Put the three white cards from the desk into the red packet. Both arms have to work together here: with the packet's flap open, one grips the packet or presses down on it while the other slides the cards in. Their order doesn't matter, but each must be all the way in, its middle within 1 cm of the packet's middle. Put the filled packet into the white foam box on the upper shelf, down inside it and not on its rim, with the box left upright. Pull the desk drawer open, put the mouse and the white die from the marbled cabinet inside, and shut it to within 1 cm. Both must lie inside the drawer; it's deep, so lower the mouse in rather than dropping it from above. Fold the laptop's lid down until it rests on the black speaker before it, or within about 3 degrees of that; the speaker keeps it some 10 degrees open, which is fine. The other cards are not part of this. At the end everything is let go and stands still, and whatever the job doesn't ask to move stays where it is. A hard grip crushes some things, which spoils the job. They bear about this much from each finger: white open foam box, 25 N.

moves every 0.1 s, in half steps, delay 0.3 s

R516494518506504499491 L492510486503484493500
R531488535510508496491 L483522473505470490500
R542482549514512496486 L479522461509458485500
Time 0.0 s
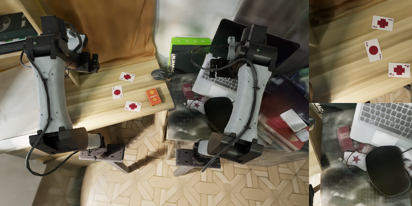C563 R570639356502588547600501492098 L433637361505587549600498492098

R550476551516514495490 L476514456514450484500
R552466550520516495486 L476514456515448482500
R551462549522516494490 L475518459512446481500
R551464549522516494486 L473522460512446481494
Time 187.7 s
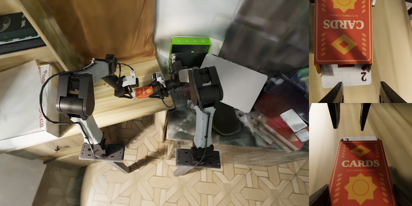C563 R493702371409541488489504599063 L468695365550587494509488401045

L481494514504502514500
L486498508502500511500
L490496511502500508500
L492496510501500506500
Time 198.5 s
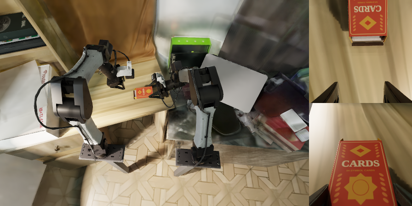C563 R493702371409540488489504599063 L462688371539592503509499400042

L536564478492498472489
L535558476491498473493
L528542476489498478500
L526534477489498486500
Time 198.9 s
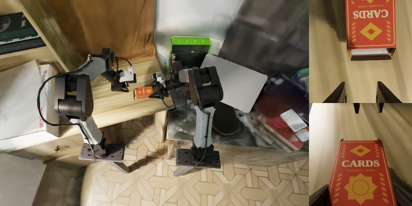C563 R493702371409540488489504599063 L467698371549587504508500400028

L525532480489498490500
L520530479490496492500
L525524475489498493500
L528516476489498493500
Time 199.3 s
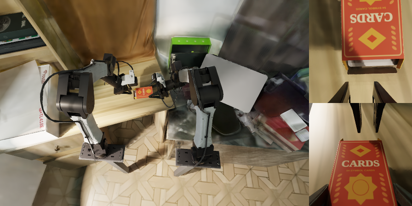C563 R493702371409540488489504599063 L469703372554584504508500400025

L525512480490498492500
L525512480491498494500
L525512480491498494500
L524512478490500495500
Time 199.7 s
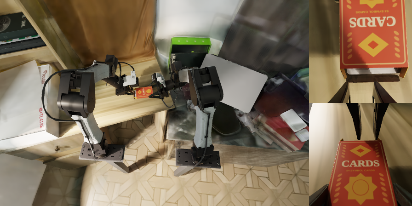C563 R493702371409540488489504599063 L471704371555584504509499400025

L522512479490500495500
L522512482490498495500
L520510483492498495500
L515510486492498495500
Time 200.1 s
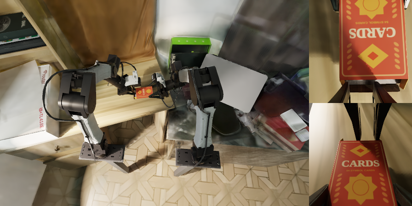C563 R493702371409540488489504599063 L473704371555584503509498400025

L514510484494500494500
L514510484494500494500
L514510484494500494500
L514510484494500494500
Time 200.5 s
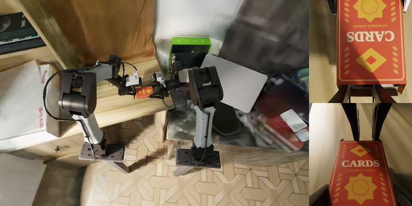C563 R493702371409540488489504599063 L474705371555584503510497400025

L511508484492500495500
L510506482492502495500
L509506485495502496500
L511504487495502496500
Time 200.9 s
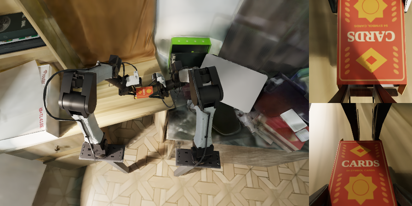C563 R494702371409541489489504599063 L474705371555583504510498401025

L508502490
R499494498 L507498496
R499496498 L505498497
R499496498 L505498497
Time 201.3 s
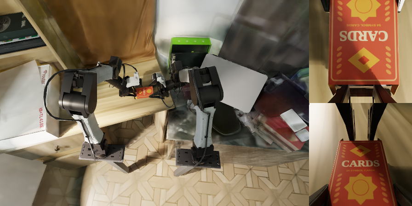C563 R494703371410542489490504599063 L475706370555583502510496401025

R499496498 L505498497
R496496498 L503498498
R496496498
R496496498
R496496498 L503498498500500488500
R496496498 L504498500503500477500
R496496498 L505498497504500467500
R496496498 L505498497503500463500
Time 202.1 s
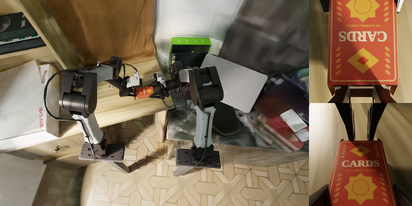C563 R494703371410542489490504599063 L475706370556583502510495401025

R496496498 L505498497500502474500
R496496498 L505498497500502484500
R496496498 L505498497502502492500
R496496498 L503498498501502495500
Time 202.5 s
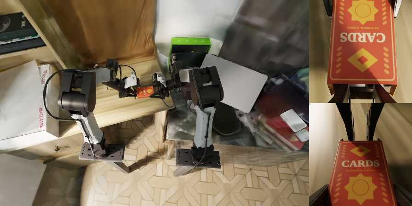C563 R495703372410542489490504599063 L476706370568573504511495401025

R495498496 L503498498
R495496496 L503498498
R495496496 L503498498
R495496496 L503498498
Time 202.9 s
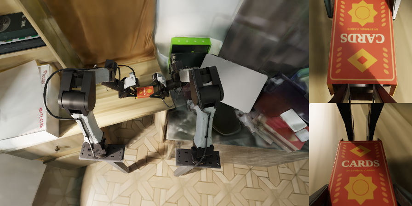C563 R495703372410542489490504599063 L476706370570572504511495401025

R495496496 L503498498
R495496496 L503498498
R495496496 L503498498
R495496496 L503498498
R495496496 L503498498
R495496496 L503498498
R495496496 L503498498
R495498496 L503498498
R495498496 L503498498
R495498496 L501494497
R495498496 L498490497
R495498496 L492488498502502499500
R495498496 L485486498502502503500
R496498498 L471484499502504518500
L458480507504502530500
L441448522511502545513
R503506501 L426420529515504559513
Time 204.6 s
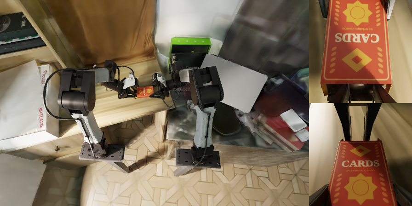C563 R494702371409540489490504599063 L476705366571571498510488401025

R509512506500504493490 L414392532519504566522
R512518509501506490490 L402378543527506568515
R511518507500506488490 L413412546531502554507
R512518504498504489490 L430450543528502539500
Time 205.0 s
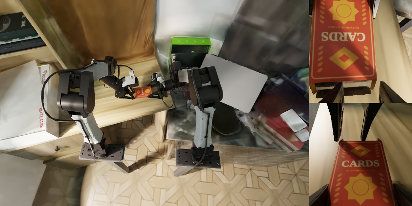C563 R492700370407535486487504599063 L472696363557581488508480402045

R511516503499504491490 L443478530520500530500
R508510502500502496490 L451482527519498524500
R506506499 L455482530520498521500
R503504498 L458480528519498519500
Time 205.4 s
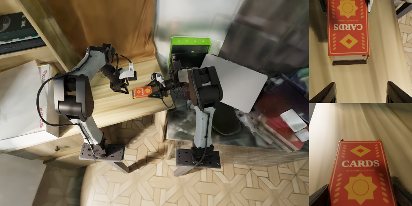C563 R493701371408538488488503599063 L466687365545589491508486401051

R501502497 L462482523516498518500
L468486517511498514500
L476492510507498512500
L486500504504498507500
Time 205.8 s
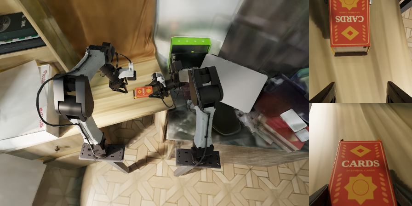C563 R493702371409540489489504599063 L464686367541591495508491401051

L493500500
hold
L501504497
L502504496
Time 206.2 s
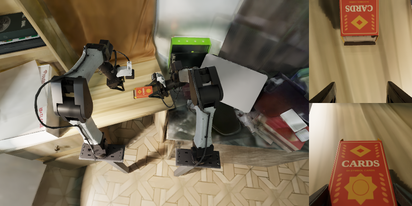C563 R493702371409540488489504599063 L461684369537593499509495401051

L502504496
L502504496
L502504496
L502504496
L502504496
L502504496
L501504497
L502502499
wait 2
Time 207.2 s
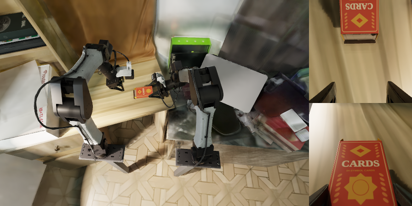C563 R493702371409540488489503599063 L461685368536593498509495401051

hold
L495482499502486492500
L485466498507474484500
L479450496510462478500
L479444496512460474500
L482446494508458471500
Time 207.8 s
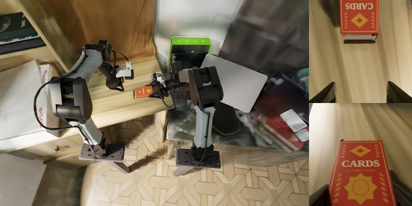C563 R493701371409539488489503599063 L460683368539592502514496401051

L484448493506458471500
R492472498498502515490 L485448495506458471500
R482442497495502531490 L485448495507458470500
R471418494492504540490 L485452495506458471500
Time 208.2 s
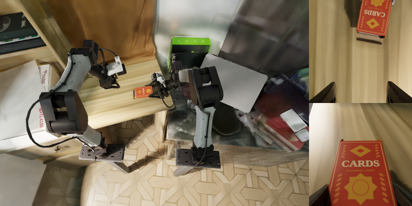C563 R493701371409539488489503599063 L455674367547586520536502407051

R462396491489506544490 L485454495506460471500
R469404484480504533490 L491466496502470476500
R462412472459508525490 L491470496500472477500
R453422477459518521490 L490470499501472478500
